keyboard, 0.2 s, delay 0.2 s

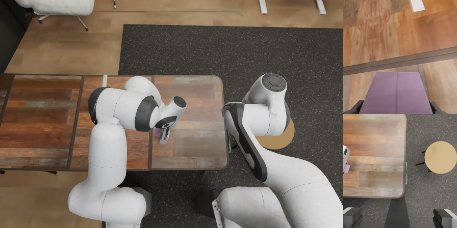R 303 870 323, 1 100 0, 100 -1 1, 78. L -33 1251 373, -31 92 -24, 13 29 95, 49. Camera 1314, 1 93 36, 100 -1 0

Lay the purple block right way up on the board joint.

L> a14 f4 w7 i3 j7 x42
